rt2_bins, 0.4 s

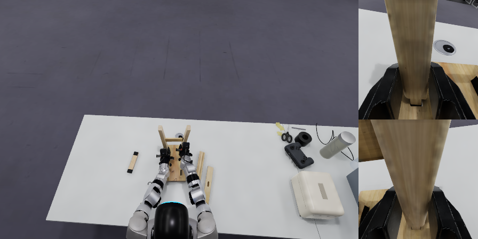R 497 -47 87, 88 8 -47, 1 -99 -16, 22. L 488 54 59, 96 -2 -29, 2 -99 15, 21. Camera -97 -5 1207, 57 -1 -82, 2 -100 3

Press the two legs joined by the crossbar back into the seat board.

0 127 128 129 129 129 129 110 125 126 126 126 129 128 110
